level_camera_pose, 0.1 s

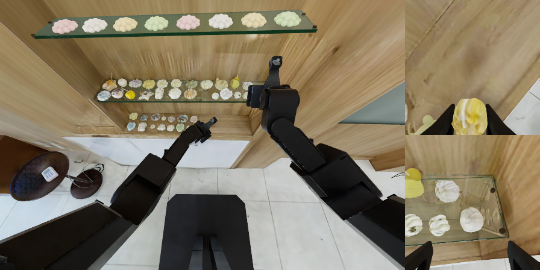R 217 337 357, 18 60 78, 98 -12 -13, 72. L 17 624 379, 33 74 59, 61 31 -73, 28. Base. Camera 716, 0 87 49, 100 0 0
R554584339518560578598488487072 L504656345533574559561531427028 B500500500

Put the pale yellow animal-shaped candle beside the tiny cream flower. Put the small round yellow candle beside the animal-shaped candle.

R554584339518559578598488487073 L505656345533574559561531427022
